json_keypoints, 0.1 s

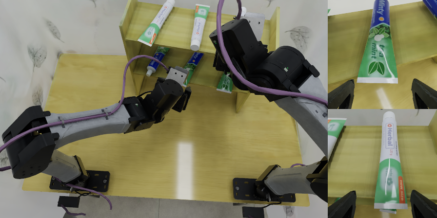R 300 -154 391, 80 -10 -59, -13 -99 0, 58. L 296 -16 199, 77 -39 -51, -44 -90 2, 61. Camera -102 2 893, 41 4 -91, 5 -100 -2
{"right": {"points": [203.5, -141.8, 461.8, 304.4, -114.8, 391.0, 294.7, -192.3, 390.7]}, "left": {"points": [204.0, 30.2, 260.1, 278.7, -52.6, 200.0, 314.2, 20.6, 198.3]}}

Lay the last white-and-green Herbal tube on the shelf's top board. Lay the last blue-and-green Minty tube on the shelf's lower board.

{"right": {"points": [176.8, -142.6, 456.5, 277.3, -119.4, 383.6, 264.9, -197.1, 384.2]}, "left": {"points": [195.9, 36.2, 251.1, 269.7, -43.7, 186.4, 304.2, 28.8, 186.1]}}
